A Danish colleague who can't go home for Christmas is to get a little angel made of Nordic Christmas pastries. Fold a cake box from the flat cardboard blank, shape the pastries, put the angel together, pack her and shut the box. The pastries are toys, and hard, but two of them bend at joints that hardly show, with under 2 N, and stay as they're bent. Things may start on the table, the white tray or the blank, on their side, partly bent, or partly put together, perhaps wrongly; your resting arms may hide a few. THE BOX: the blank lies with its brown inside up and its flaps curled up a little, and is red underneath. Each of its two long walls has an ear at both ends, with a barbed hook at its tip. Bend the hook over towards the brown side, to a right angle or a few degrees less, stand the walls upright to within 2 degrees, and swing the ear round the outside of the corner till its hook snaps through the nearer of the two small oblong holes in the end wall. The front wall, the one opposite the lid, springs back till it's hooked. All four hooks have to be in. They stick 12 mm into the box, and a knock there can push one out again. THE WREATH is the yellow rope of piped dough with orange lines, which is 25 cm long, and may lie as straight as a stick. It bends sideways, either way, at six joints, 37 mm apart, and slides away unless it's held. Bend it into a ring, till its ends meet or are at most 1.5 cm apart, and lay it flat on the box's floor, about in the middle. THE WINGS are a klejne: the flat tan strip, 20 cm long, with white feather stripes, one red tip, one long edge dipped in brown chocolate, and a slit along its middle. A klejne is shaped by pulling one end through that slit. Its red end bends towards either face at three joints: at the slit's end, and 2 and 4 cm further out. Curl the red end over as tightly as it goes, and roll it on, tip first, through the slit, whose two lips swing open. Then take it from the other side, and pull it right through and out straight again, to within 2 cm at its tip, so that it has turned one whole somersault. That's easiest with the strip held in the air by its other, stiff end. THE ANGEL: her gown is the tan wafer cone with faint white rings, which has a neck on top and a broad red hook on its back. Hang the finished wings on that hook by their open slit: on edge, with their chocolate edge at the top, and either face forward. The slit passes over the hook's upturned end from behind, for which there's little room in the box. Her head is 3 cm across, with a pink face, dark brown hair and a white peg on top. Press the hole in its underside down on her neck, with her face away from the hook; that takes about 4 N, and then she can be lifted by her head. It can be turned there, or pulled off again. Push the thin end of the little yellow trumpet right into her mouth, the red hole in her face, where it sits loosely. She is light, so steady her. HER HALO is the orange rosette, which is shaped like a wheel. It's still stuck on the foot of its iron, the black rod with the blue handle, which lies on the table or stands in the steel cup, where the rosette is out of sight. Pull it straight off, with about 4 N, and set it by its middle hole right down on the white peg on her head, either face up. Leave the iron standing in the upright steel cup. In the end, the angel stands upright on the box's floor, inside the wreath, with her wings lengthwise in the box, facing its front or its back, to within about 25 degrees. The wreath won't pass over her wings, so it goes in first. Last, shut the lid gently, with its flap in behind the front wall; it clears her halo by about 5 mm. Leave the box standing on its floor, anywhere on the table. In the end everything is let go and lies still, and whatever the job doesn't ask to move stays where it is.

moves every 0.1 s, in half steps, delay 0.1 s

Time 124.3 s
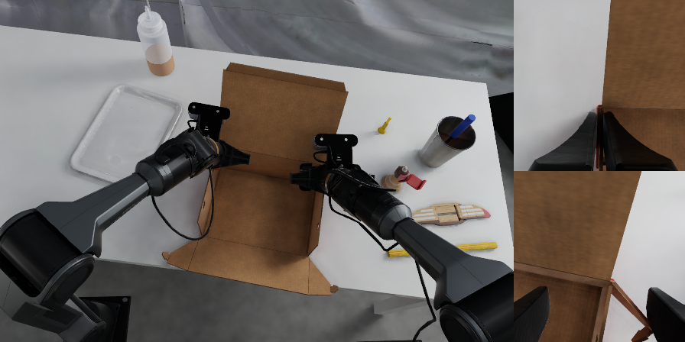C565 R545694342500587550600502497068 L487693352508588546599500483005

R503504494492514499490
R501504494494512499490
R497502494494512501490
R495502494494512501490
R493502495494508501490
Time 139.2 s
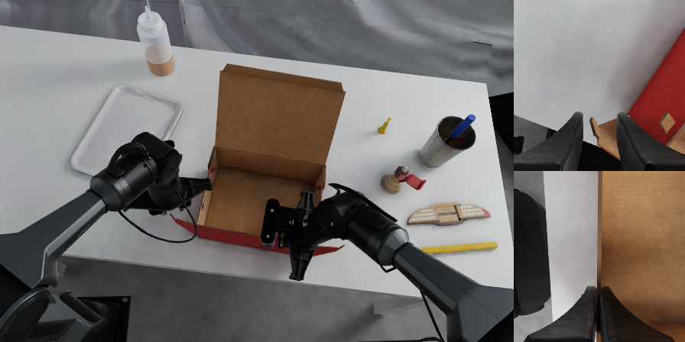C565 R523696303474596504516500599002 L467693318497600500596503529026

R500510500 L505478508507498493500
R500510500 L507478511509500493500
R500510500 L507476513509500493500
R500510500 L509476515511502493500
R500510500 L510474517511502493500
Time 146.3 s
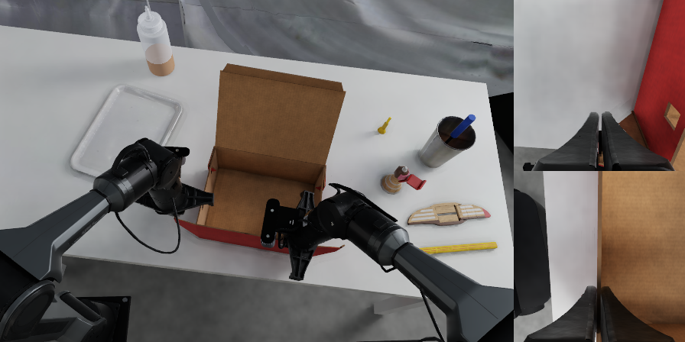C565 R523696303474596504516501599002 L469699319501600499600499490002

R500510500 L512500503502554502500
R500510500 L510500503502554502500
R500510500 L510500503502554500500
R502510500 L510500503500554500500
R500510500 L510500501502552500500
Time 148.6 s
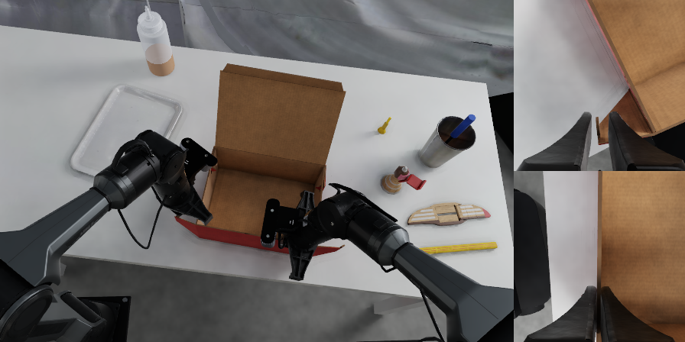C565 R523696303473596504516501599002 L472692319502600500578498438013

R500510500 L498488500
R500510500 L498488500
R500510500 L498488500
R500510500 L498488500
R500510500 L498490500
R500510500 L498492500
R500510500 L498496500
R500510500
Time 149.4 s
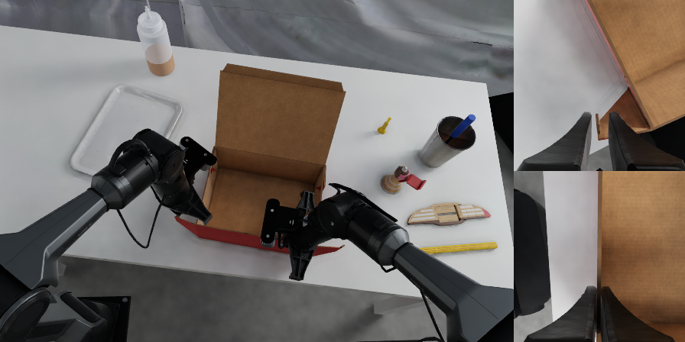C565 R523696303473596504516501599002 L472691319503600500578498437013

R502510500
R500510500
R500510500 L502494502502484500511
R502510500 L506488501504468498511
R502510500 L510484497506456497519
R500510500 L511484493506452497514
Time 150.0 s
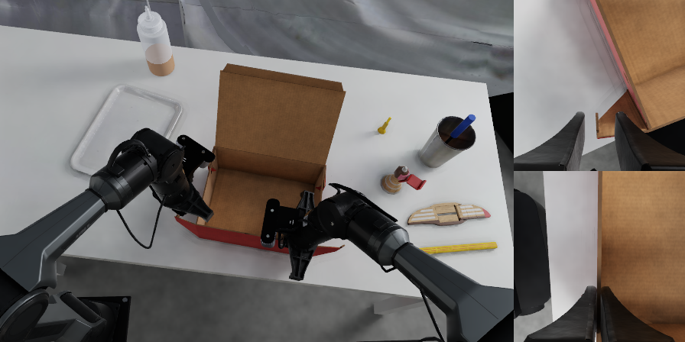C565 R523696303473596504516501599002 L472690320503600502584498445026

R500510500 L517486486504452498520
R500510500 L521488484502450496514
R500510500 L522492482502450496521
R500510500 L522494482500450496514
R500510500 L522498480500450498520
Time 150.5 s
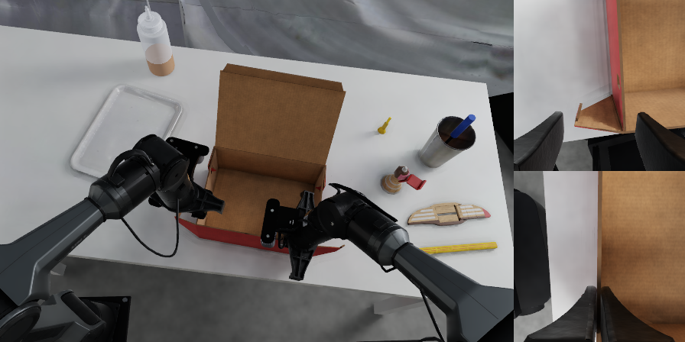C565 R523696303473596504516501599002 L475687317504600505597497476059

R500510500 L524500480498450500514
R500510500 L522504482498450500521
R502510500 L521508484498454500514
R500510500 L515510489498466502507
R500510500 L511514491498468502506
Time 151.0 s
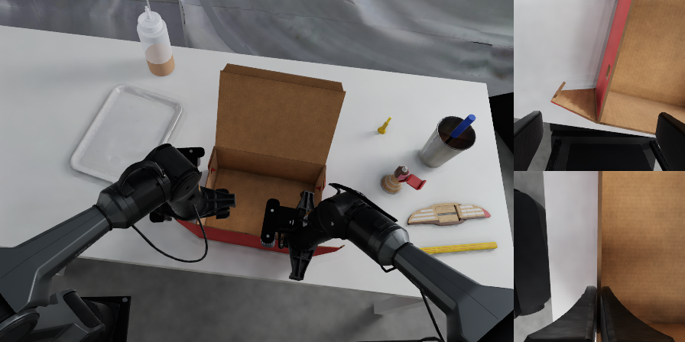C565 R523696303473596504516501599002 L479687314503600506600496509088

R500510500 L511516491496468504506
R502510500 L509516493496470504500
R502510500 L509518493496468504500
R500510500 L507520493496466504500
R500510500 L506516495498474504500
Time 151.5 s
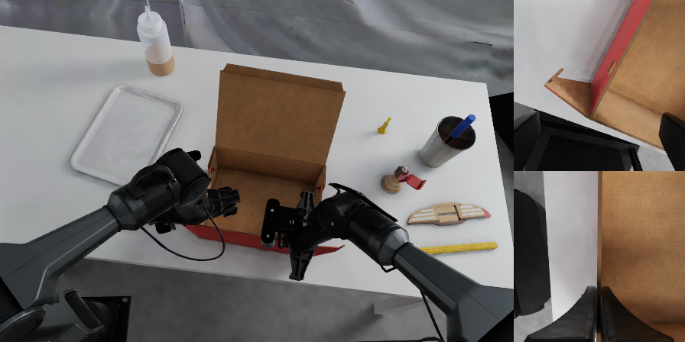C565 R523696303473596504516501599002 L481689312501600505595498530094

R502510500 L504512498498486504500
R500510500 L504508498
R500510500 L502508498
R500510500 L502508498
R500510500 L502508498
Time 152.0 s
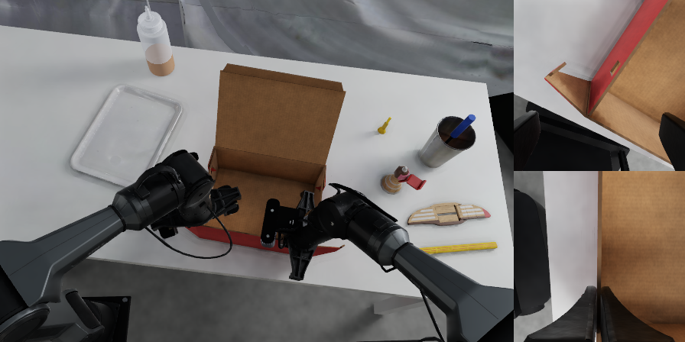C565 R523696303473596504516501599002 L481689312500600504592499538094

R500510500 L502508498
R502510500 L502506498
R502510500 L502508498
R500510500 L502506498
R500510500 L502504500
R500510500 L500504500
R500510500 L500504500
R500510500 L500504498
R500510500 L500504498
R502510500 L500504500
R500510500 L500504500
R500510500 L500504498
R500510500 L500504498
R502510500 L500518500
R500510500 L500532500
R500510500 L500544500
R500510500 L502550500
R500510500 L504538500
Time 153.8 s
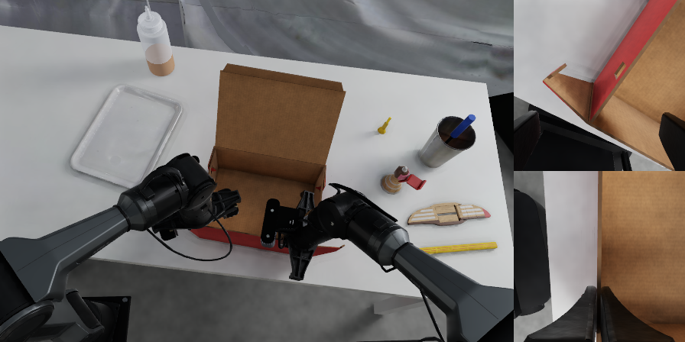C565 R523696303473596504516501599002 L481693311498600503592500538094

R500510500 L504524500
R500510500 L502512500
R502510500 L503510510500508500495
R502510500 L504508518500514500495
R500510500 L506508520502516500494
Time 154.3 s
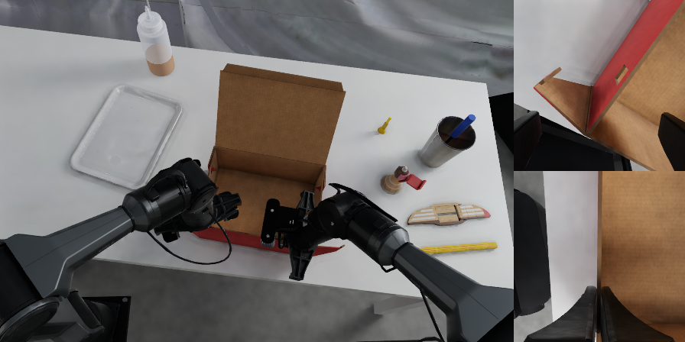C565 R523696303473596504516501599002 L481697312498600503593501536090

R500510500 L502504520502526500490
R500510500 L495504516502534500490
R500510500 L495504512502530500490
R500510500 L497504512502532498490
R500510498 L497504510502538498490
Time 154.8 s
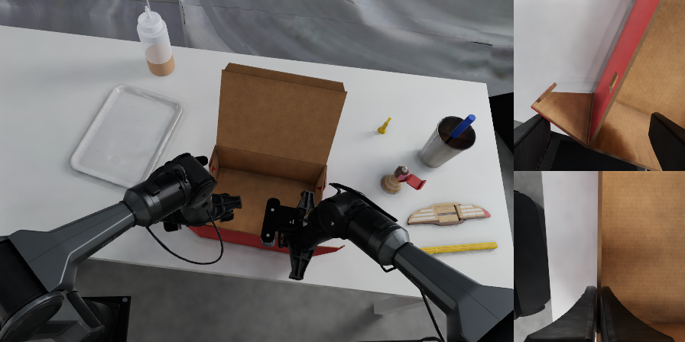C565 R523696303473596504517501598002 L481697314498600503598502519075

R500510498 L501504508502538498490
R500510498 L502504504502534498490
R500510498 L504504504504524498490
R500510498 L504502504504518496490
R500510498 L504502504504514496490
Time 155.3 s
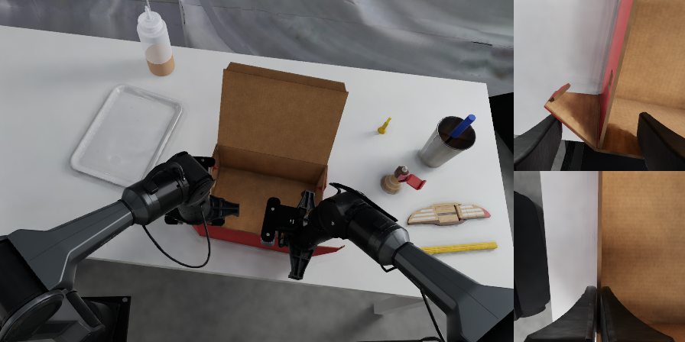C565 R523696303473596504518501598002 L480697314498600503600502498057

R500510498 L504502504502512496490
R500510498 L502502502502510496490
R500510498 L502502502502510496490
R500510498 L502502500502510496490
R500510498 L502502500502508496490
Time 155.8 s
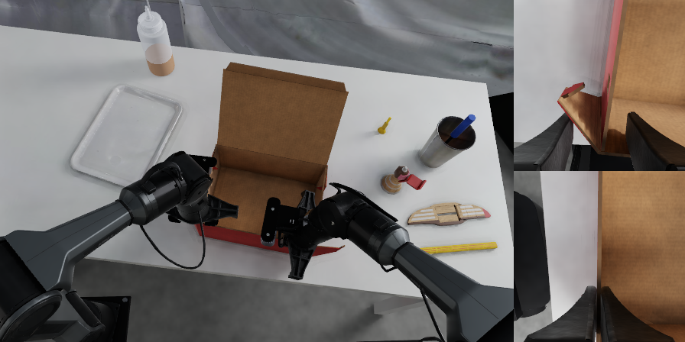C565 R523696303473596504518501598002 L479697315498600504600502491039

R500510498 L504502500502508498490
R502510498 L504502498500506498490
R502510498 L504502498500506496490
R500510498 L502504500500508498490
R500510498 L502502498500506498490
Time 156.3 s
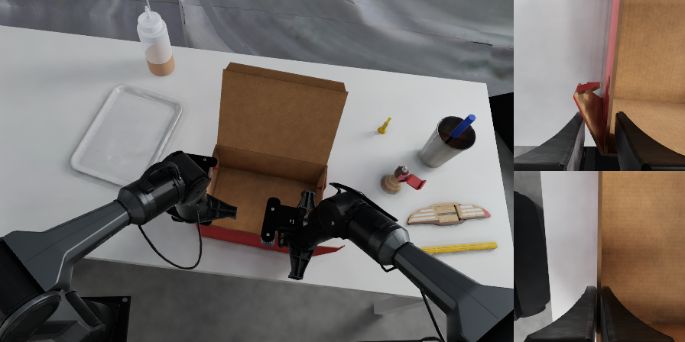C565 R523696303473596504518501598002 L479697315499600504599502487021

R500510498 L504502498500504496490
R502510498 L504502498500502496492
R502510498 L504502498500500498494
R500510498 L502502498500500498495
R500510498 L500502498500500500495
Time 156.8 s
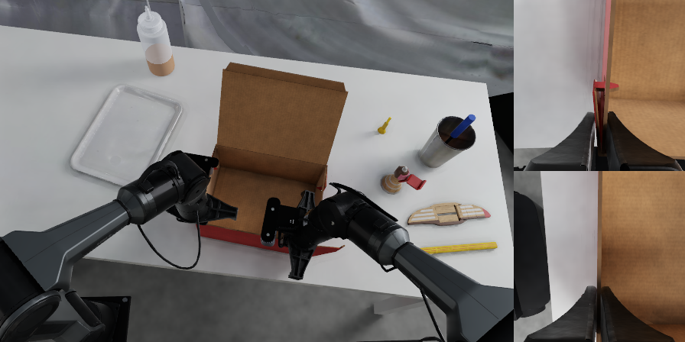C565 R523696303473596504518501598002 L480697315500600504599500484007

R502510498 L500502498502500500495
R502510498
R502510498
R500510498 L498502498500496500505
R500510498 L496502498
R502510498
R502510498
R502510498498500498520
R502510498498500498520
R500506498498500500514
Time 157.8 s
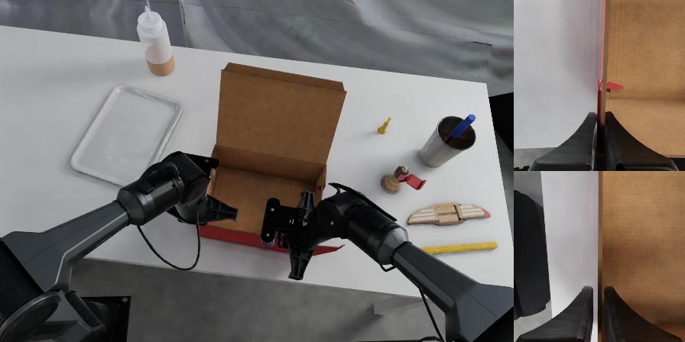C565 R523697303474596503518502598014 L480697315500600504599500484005

hold
R498494502
R498494502
R498494502
R498494504
R498494504
R504458502502502502500
R510422501502506502500
R518420502500522500500
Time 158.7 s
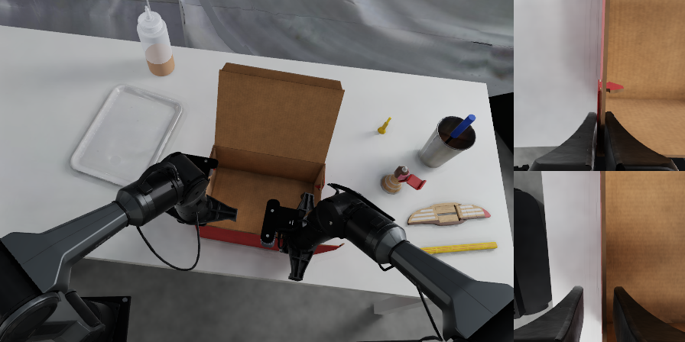C565 R524696303474596502518503598021 L480697315500600504599500485005

R524434502498534498500
R526456502496544496500
R526464504496546496500
R527466506496548498500
R527466506496548498500
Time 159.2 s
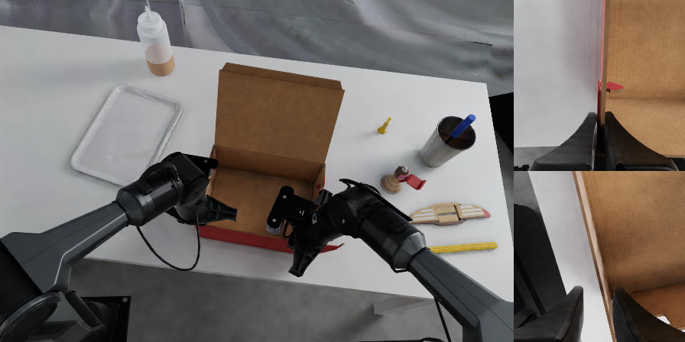C565 R527688303477597504542506591021 L480697315500600504599500485005

R526468504496548498500
R526470504498548498500
R527470506498548498500
R529472506498548498500
R529476506496548498500
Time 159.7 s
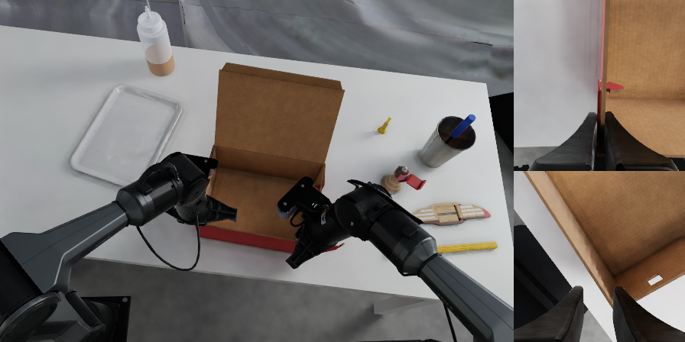C565 R532686303481598506569509571021 L480697315500600504599500485005

R528476504496550498500
R526478504498550496505
R526478504498548496505
R527480506498548496500
R527482506498548498500
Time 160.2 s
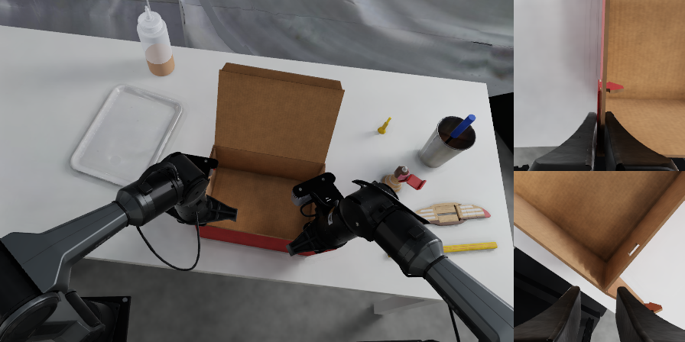C565 R537685303487599507589509544026 L480697315500600504599500485005

R529484506498548498500
R529486506498548498500
R530490503498548496500
R530492501496548496500
R530494501496550496500
